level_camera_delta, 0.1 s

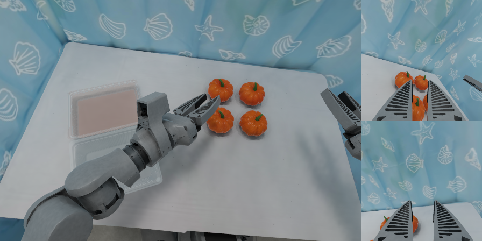R 418 357 250, -13 18 98, 97 25 8, 54. L 109 415 262, 69 22 69, 67 -57 -48, 37. Camera 560, 7 90 43, 100 -7 0

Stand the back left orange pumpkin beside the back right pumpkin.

R500500500500500500499 L487482482499501500502
